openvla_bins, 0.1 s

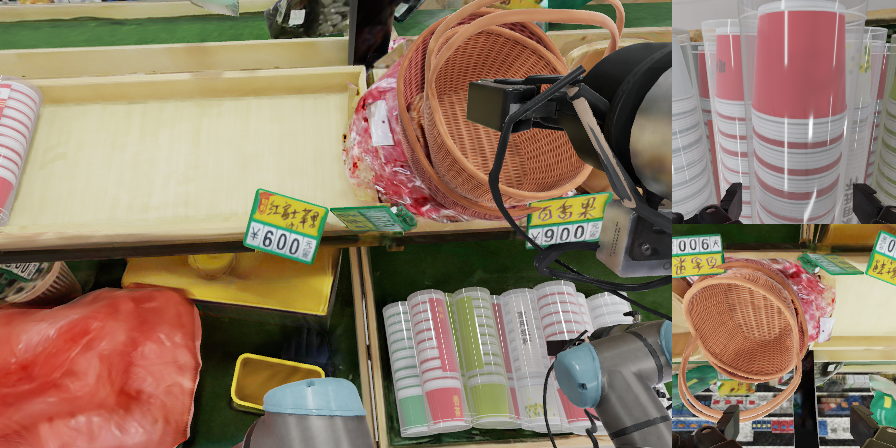R 168 -112 376, -5 -37 93, -100 5 -3, 88. L 463 243 869, 1 28 96, -100 -3 2, 88. Camera 1046, 0 -59 -81

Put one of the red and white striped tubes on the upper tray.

128 128 128 128 128 128 255 128 130 131 128 128 128 255
